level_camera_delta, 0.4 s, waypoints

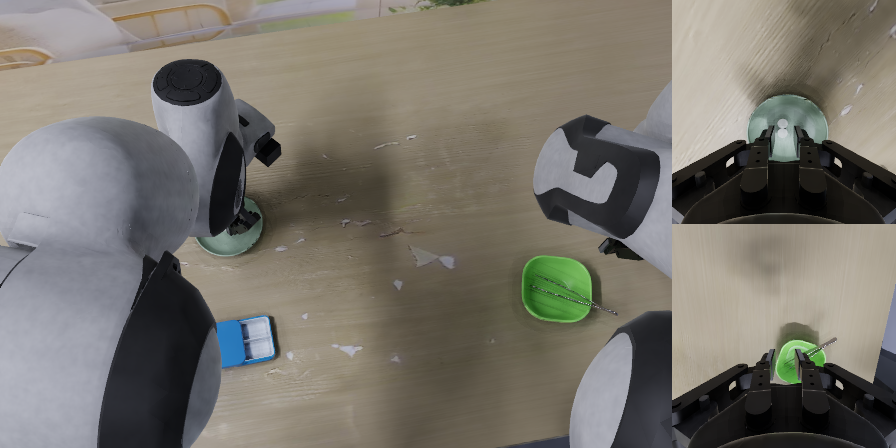R 339 850 368, 0 100 0, 21 0 -98, 24. L -156 951 434, -2 100 -1, 76 1 -66, 23. Camera 983, 0 91 41, 100 0 0

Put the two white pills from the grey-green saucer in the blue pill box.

R500500500500500500499 L502504506502502498501
